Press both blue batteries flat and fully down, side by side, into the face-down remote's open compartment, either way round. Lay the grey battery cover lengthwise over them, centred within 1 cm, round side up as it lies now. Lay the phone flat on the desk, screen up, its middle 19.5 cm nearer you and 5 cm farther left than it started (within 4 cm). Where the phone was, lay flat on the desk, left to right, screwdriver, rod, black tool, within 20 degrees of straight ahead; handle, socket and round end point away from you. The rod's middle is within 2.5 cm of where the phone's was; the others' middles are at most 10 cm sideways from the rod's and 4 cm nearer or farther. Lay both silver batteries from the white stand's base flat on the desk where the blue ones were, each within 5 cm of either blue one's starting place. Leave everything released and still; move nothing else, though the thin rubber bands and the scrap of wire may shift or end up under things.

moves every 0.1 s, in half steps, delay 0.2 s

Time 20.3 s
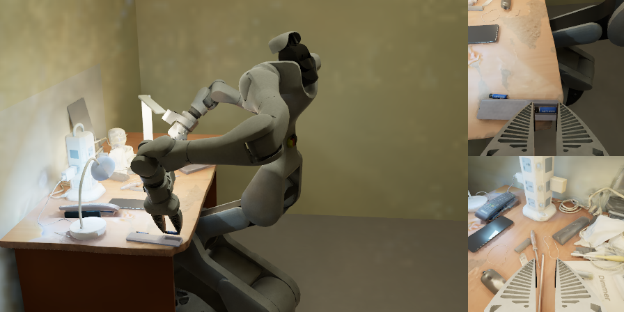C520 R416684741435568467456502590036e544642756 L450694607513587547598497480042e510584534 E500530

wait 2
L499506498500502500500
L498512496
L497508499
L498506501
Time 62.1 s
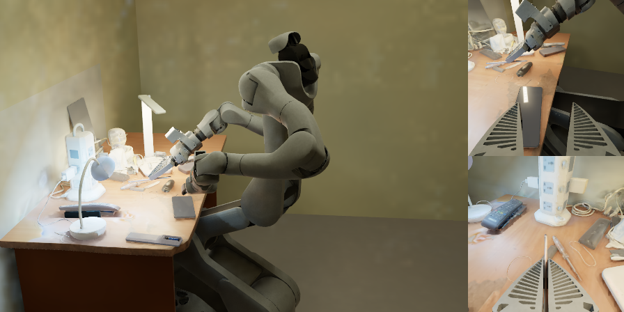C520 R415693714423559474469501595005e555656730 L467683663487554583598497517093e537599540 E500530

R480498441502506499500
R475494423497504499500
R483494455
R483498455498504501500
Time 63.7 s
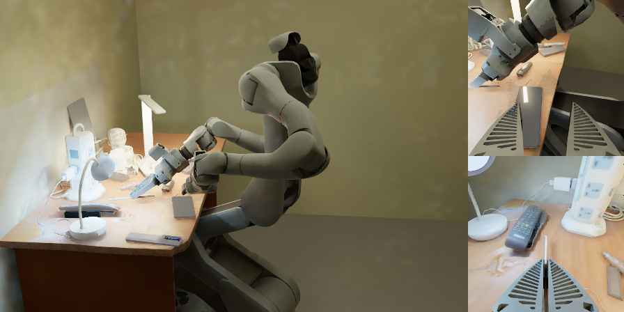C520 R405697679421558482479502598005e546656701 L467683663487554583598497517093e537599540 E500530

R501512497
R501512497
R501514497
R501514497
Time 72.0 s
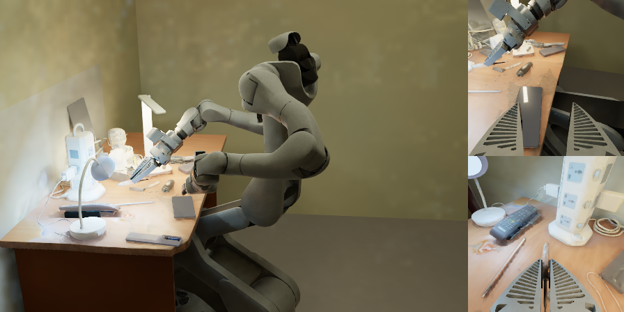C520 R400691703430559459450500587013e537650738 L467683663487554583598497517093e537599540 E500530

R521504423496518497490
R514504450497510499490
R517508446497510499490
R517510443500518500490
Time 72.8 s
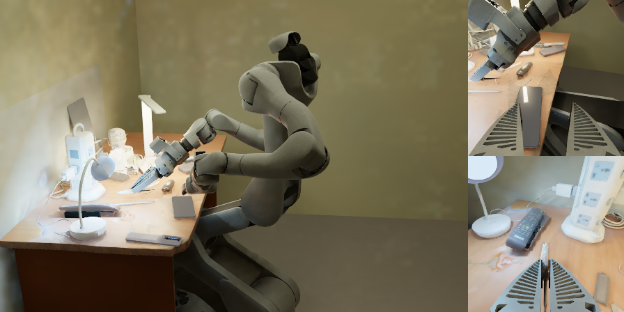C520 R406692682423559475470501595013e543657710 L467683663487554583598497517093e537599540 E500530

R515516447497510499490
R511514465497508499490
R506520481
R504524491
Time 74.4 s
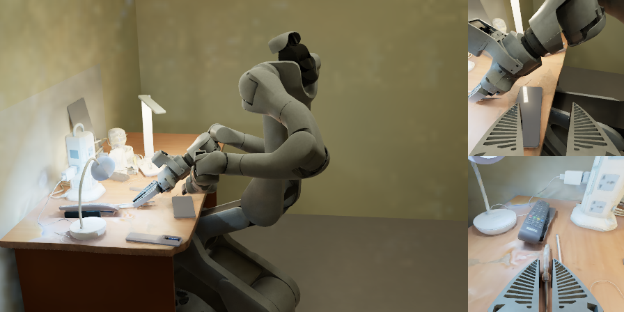C520 R408701671421558482479502598023e550657699 L467683663487554583598497517093e537599540 E500530

R500504504
R498502505
R498502505
hold
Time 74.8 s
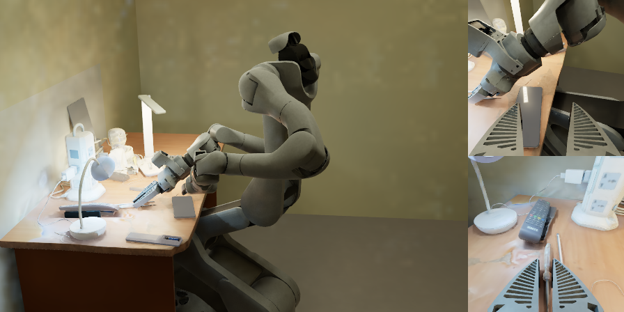C520 R408701671421559482479502598023e549657699 L467683663487554583598497517093e537599540 E500530

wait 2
R502472508 L503496471
R503442514 L507492440
R498442510 L508496446e551488516
R507462530499502503514 L510502454e551506523
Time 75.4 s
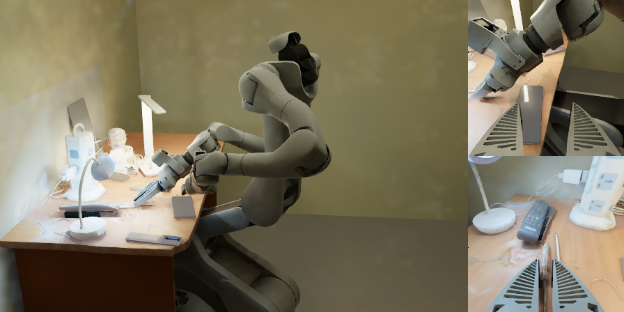C520 R409699673422560482479502598023e549657700 L467682659487554583599497517093e539598540 E500530

R516476555499504503514 L500504448
R523486565501502502508 L500506444
R519496535 L504504464e531514520
R518498538500502500512 L502500487e528526524
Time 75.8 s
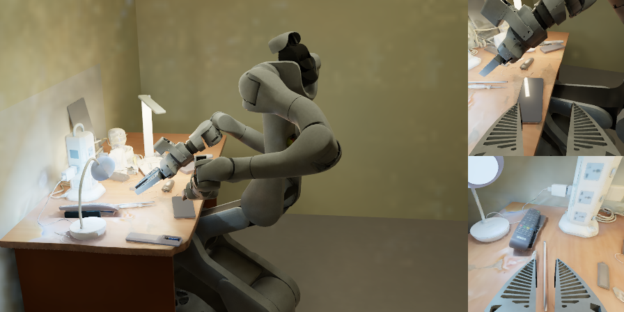C520 R410691681420558484481501598035e549657702 L468683648487554583598497517093e547596543 E500530

R523494551498502501512 L492498498
R527494565498502501507 L495500498
R521500539
R520500537500502500510 Le507516510
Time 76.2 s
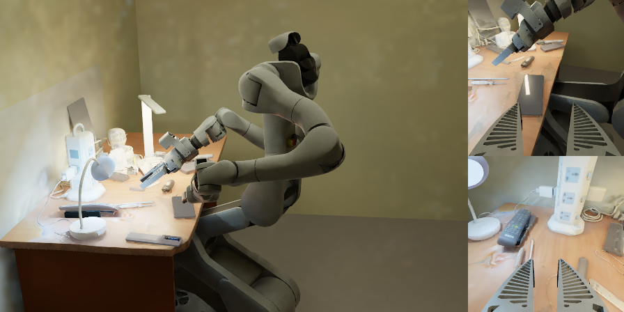C520 R413689692419557485483501599046e552658708 L469683645487554583598496518093e552598546 E500530

R523496551500502500510e520502542 Le510518511
R526496563500502500506e523500549 L496498502
R515498546
R516496539500502500508
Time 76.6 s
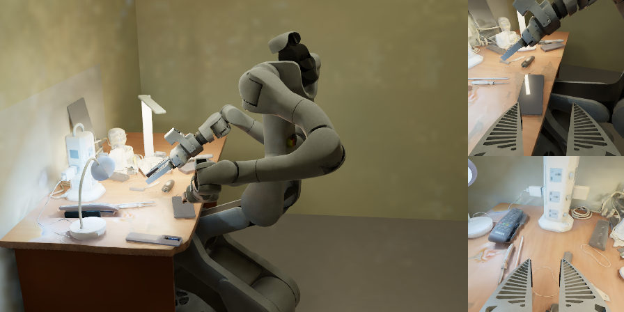C520 R417688705419557487485501599055e556658715 L469683645487554583598496517093e553599547 E500530

R521494552498502501508
R526498563498502501505
R519500535
R517500536500500500505e523494535
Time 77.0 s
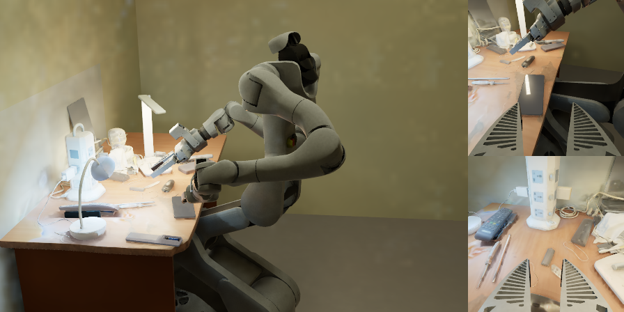C520 R420687715419557489487501599061e559658721 L468683645487554583598497518093e553599547 E500530

R520496551499502503505e530492543
R522498572
R518502538
R518504538500502500500
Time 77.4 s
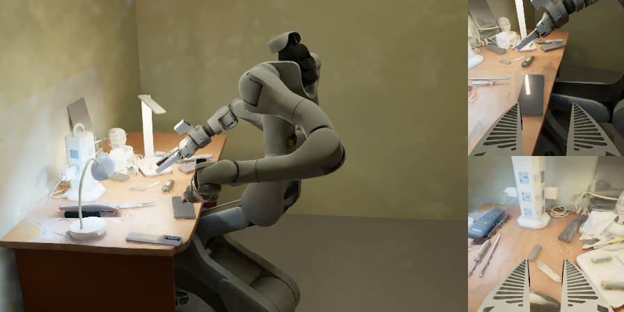C520 R423686726418556490488501599065e563657728 L468683645487554583598497518093e553600547 E500530

R521502552
R524502562500502500500
R518506538
R517508536498502501500
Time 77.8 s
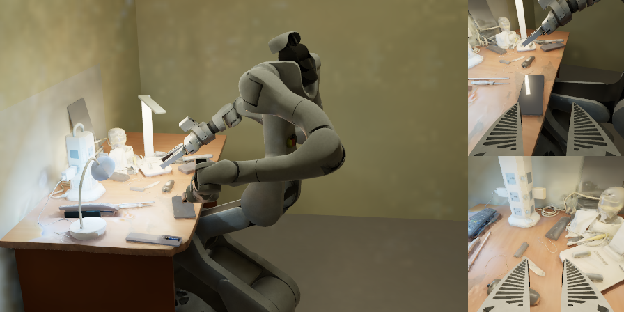C520 R426685737417555491490501600065e568655733 L468683645487554583598497517093e553600547 E500530

R522506550e532484531
R524508553e531482533
R518508543502502499500
R514506531
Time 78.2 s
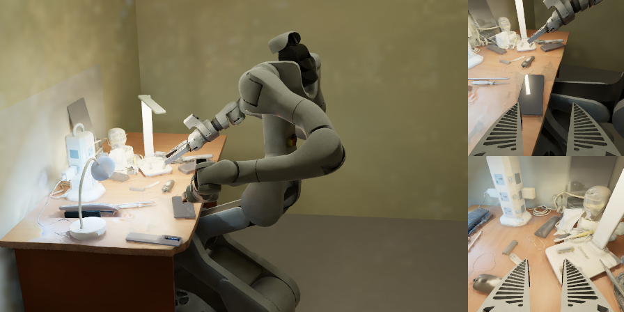C520 R430685749417555492492501600065e573652738 L468683645487554583598497517093e553600547 E500530

R513504525
R512504523
R511506517
R508506511498502501500
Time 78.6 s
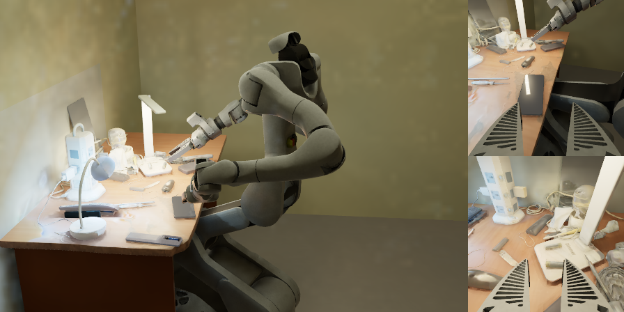C520 R432686755417555494493501600065e575651741 L468683645487554583598497517093e553600547 E500530

R506504508
R506504508
R506504508
R506504508
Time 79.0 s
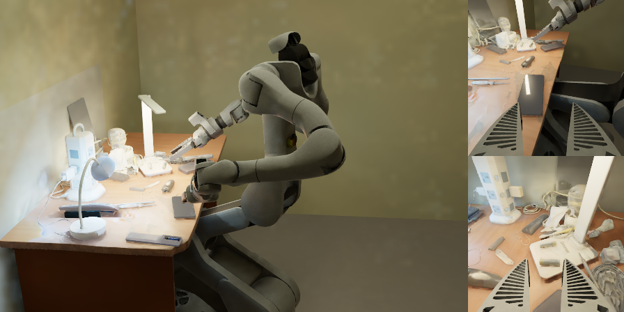C520 R433686758416555495494501600065e577650742 L468683645487554583598497517093e553600547 E500530

R506504506
R504504500
R503504496
R502502495
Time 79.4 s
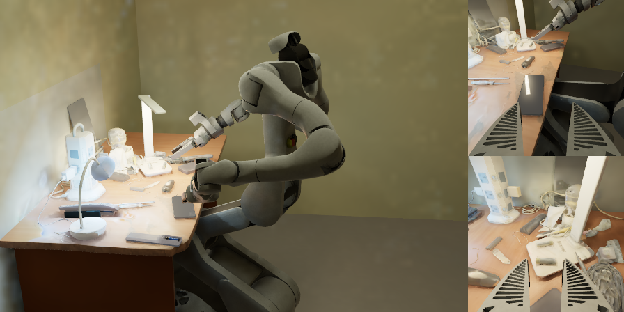C520 R434686761416554495494501600065e577650742 L468683645487554583598497517093e553600547 E500530

R502502495
R502502495
R502502495
R502502495
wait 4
R486514499
R474526498500502500500
R471524504
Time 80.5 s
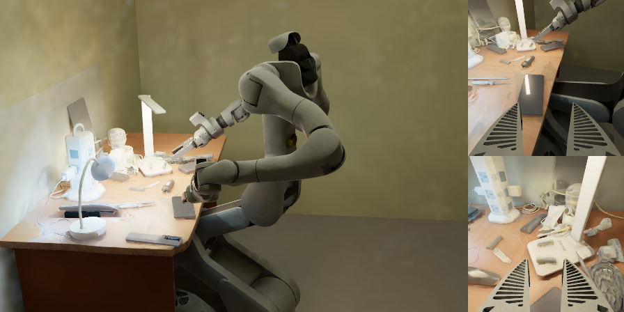C520 R434687760417555494494502600065e577650742 L468683645487554583598497517093e553600547 E500530

R480510509
R481508508
R482510505
R482508505
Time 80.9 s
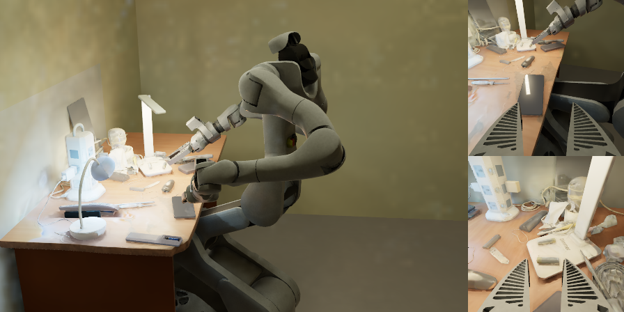C520 R430692759417555494494502600065e575651741 L468683645487554583598497517093e553600547 E500530

R483506507
R485506506
R486506507
R488504507
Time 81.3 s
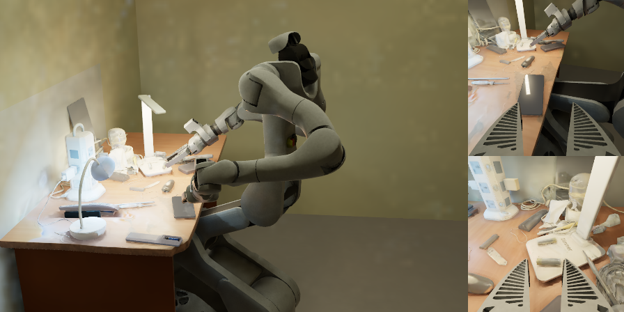C520 R428694759417555494494502600065e573651741 L468683645487554583598497517093e553600547 E500530

R488502507
R488502504
R491500505501502502495
R494498506501502502495
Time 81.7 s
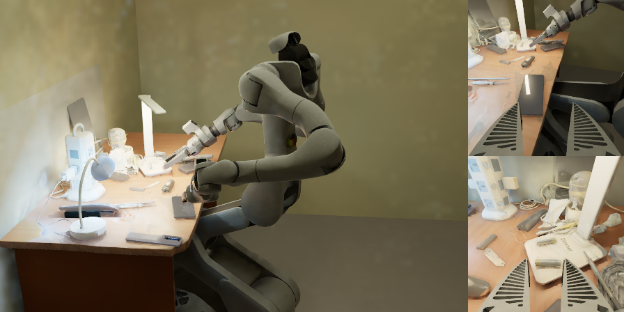C520 R426696759417555494494502600065e571652741 L468683645487554583598497517093e553600547 E500530

R496500505502502499490
R498502505502502499490
R497500504502500499490
R499498503500500500490
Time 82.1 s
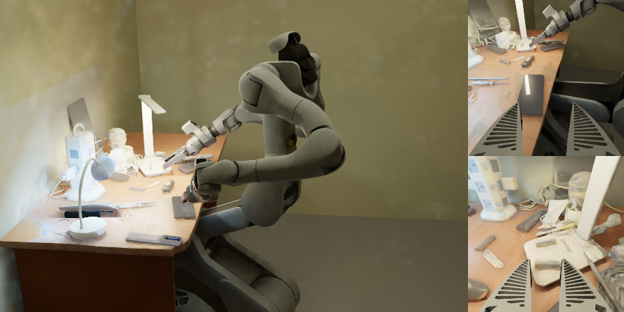C520 R425696759416555495495502600054e571652740 L468683645487554583598497517093e553600547 E500530

R499500503500500500490
R500502500500500500492
R501500502500500500495
R501500502500500500495
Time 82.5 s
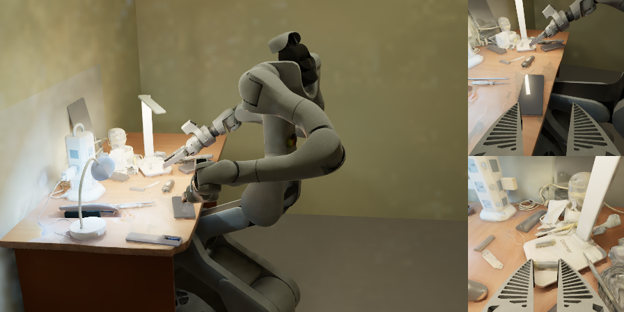C520 R425695760416554495495502600046e571652740 L468683645487554583598497517093e553600547 E500530

R500500500500500500505
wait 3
R501472497
R500444496
R495446469501492502500
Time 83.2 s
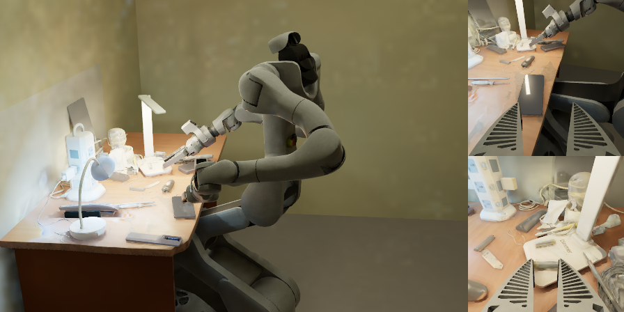C520 R425695759416555495495502600046e570652741 L468683645487554583598497517093e553600547 E500530

R494466438501486502500
R498482436500486500500
R498490436498486501500
R497494427498486501500
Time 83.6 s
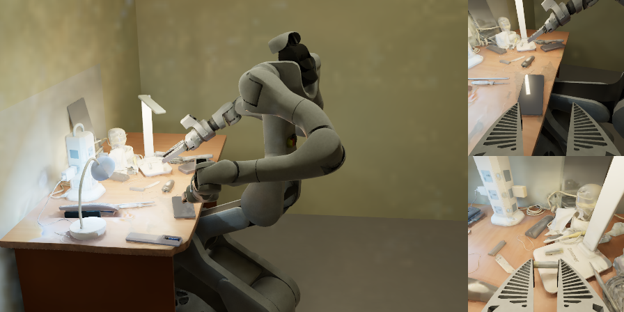C520 R425688753417555491490501599046e569651742 L468683645487554583598497517093e553600547 E500530

R496494420501484502500
R497492452501490502500
R496492454501490502500
R495492435501486502500
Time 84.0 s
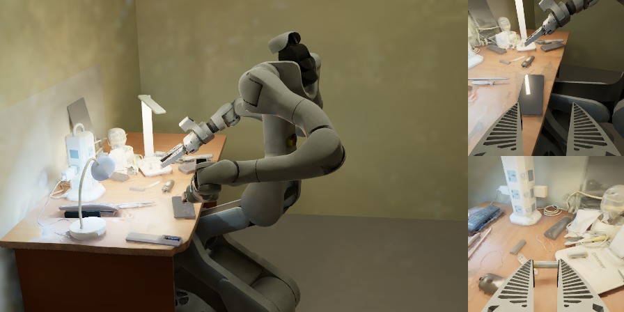C520 R425688740418555483480502598046e569651742 L469683645487554583598497517093e553600547 E500530

R496492423500482500500
R496492454501490502500
R495492457501490502500
R498496436500486500500
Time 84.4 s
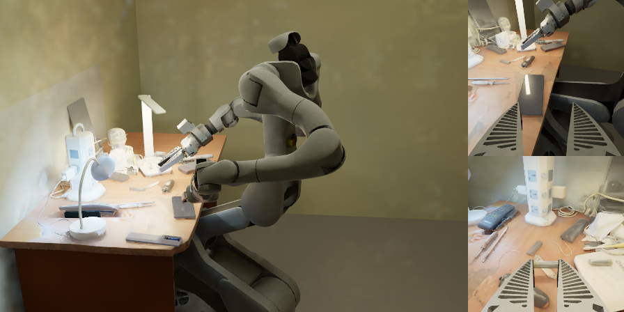C520 R424687728420555475471501596046e567651743 L468683645487554583598497517093e553600547 E500530

R495492426499484503500
R496492454501490502500
R494490451499490503500
R495492435501486502500
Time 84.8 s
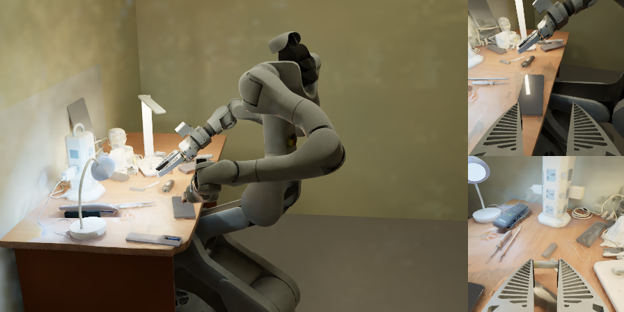C520 R424688718423555469464502593046e565652743 L469683645487554583598497517093e553600547 E500530

R495492421499484503500
R494490454499490503500
R495492453499490503500
R496496437500486500500
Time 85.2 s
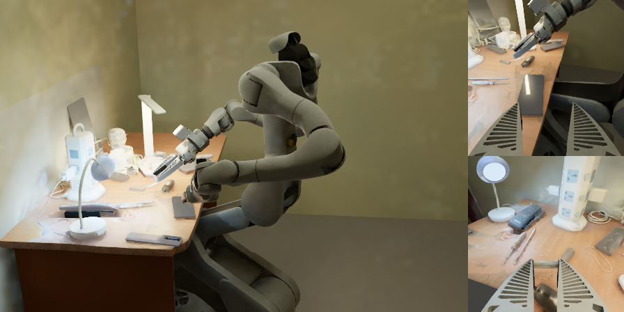C520 R424688705426555461455502589046e562652742 L469683645487554583598497517093e553600547 E500530

R496494423500484500500
R493494456501492502500
R495496455499492503500
R496500437500486500500
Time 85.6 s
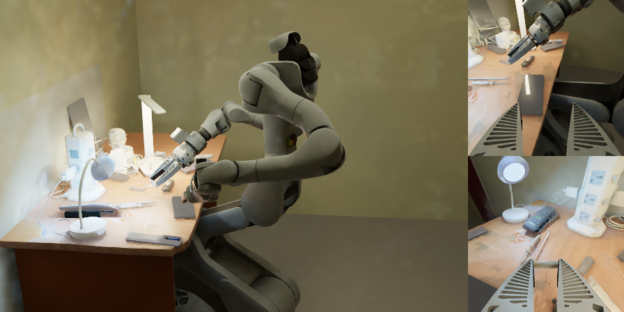C520 R423688694429555456448501585046e558652742 L468683645487554583598497517093e553600547 E500530

R496496423498484501500
R493492456499490503500
R494496454499490503500
R496500437501488502500
